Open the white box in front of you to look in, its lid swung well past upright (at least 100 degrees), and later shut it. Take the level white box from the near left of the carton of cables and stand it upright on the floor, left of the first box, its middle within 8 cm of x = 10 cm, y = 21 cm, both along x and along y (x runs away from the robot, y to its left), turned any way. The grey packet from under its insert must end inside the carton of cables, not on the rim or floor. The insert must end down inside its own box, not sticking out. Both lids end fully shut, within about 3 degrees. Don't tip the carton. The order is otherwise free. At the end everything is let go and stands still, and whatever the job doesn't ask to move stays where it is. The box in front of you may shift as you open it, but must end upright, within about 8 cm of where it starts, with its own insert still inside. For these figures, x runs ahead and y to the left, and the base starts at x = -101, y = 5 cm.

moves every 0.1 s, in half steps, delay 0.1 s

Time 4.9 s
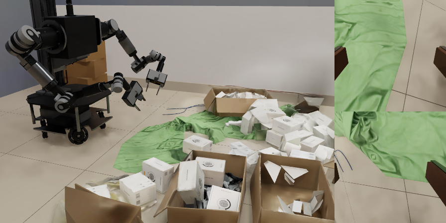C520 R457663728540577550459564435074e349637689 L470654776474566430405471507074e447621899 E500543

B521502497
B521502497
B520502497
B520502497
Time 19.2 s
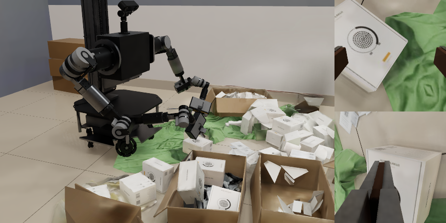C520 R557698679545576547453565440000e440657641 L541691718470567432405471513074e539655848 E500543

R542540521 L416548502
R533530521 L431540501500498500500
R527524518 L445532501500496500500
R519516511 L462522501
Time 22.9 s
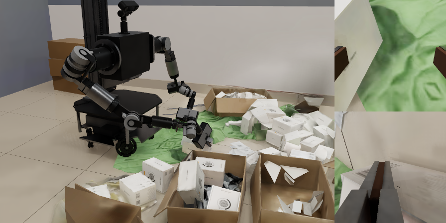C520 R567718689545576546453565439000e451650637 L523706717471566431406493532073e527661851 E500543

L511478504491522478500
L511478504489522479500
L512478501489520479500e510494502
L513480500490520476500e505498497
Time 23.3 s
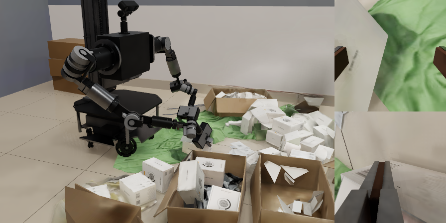C520 R567718689545576546454565439000e451650637 L525702718470566431413511548073e533658853 E500543

L515480499490522476500
L518482500491522478500
Re502502486 L519482497491520478500e516492496
Re502502486 L522482496491520478500e510496493
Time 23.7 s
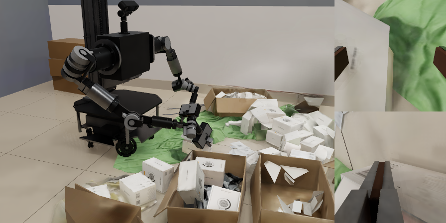C520 R567718688545576546453565439000e451650636 L527697718470566431425529560073e536655853 E500543

R497504499 L523482493489520479500
R496502502 L524484495491520478500
R497502504 L526484494491520478500
L527484491491520478500e514494488
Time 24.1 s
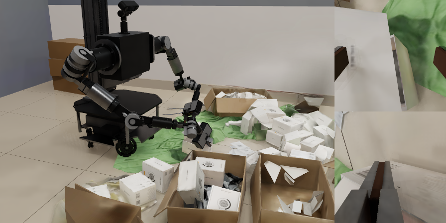C520 R567718688545576546454565439000e451650635 L532693717470566431443546568073e540653851 E500543

L530486492492520479500e511498486
L528486488492520479500
Re503500487 L528488488491520478500
Re502500486 L526488489493516481500
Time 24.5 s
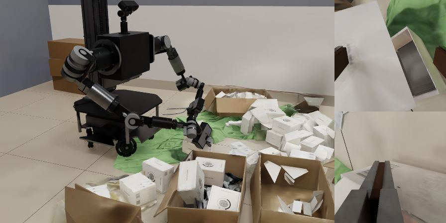C520 R567718689545576546453565439000e451650634 L537690715470566431463559572073e545651849 E500543

L524490490496512487500
L524484486497506495500e504504478
L526476480e501508470
R497496495 L522474473504492507500
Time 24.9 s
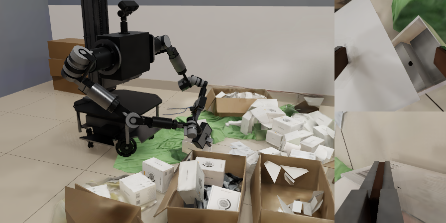C520 R567718689545576546453565439000e451650633 L542686712470566431474564573074e548649845 E500543

R495490489 L524472472506486513500
R491478478 L522476473505484515500
R487468469 L521480474506484517500
R482452455 L521484474506482517500
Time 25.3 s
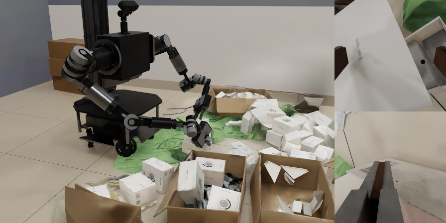C520 R565714686545576547453564439000e450651629 L547681707471566431460557572074e550648838 E500543

R479440445e482514437 L522484473506482517500
R479436439e482510433 L523486471508482521500
R475430432 L526484467508480521500
R470440439 L526486467508480521500
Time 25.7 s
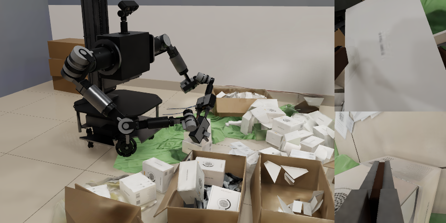C520 R560700674544576547453564439000e446654617 L552678701471566431442545568074e552648831 E500543

R466450445 L527490469508480521500
R467464456 L527492469509480518500
R466474463 L526494467509480518500
R474486475 L526496467507482519500
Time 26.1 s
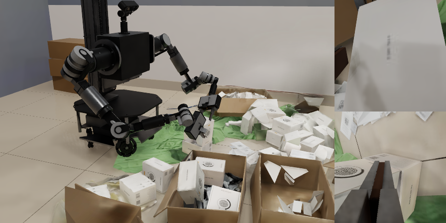C520 R552690663545576547453564439000e441655608 L558676694471566431426531560074e553646823 E500543

R486494485 L524498468507482519500
R495498494 L519498475505486515500
L512498483503492510500
L505500493
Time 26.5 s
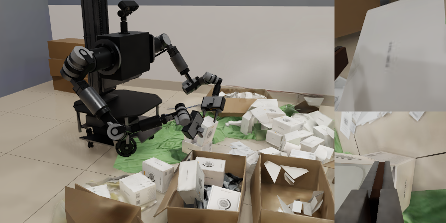C520 R550689660545576546453564439000e438656605 L562675688471566431417518552074e554645816 E500543

hold
hold
hold
hold
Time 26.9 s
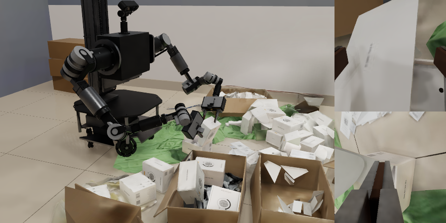C520 R550689660545576546453564439000e438656605 L563675687471566431416517551074e554645815 E500543

hold
hold
hold
R500500500500500500540 L495500507498504496500
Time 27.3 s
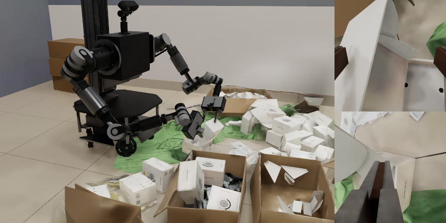C520 R550688660545576546453564439000e438656605 L563675687471566431416517551074e554645815 E500543

R500500500500500500540 L488500513498506492500
R500502500500500500540 L477504525496512487500
R500502500500500500535 L467504537491520482500
R500500500500500500522 L463506543492522479500
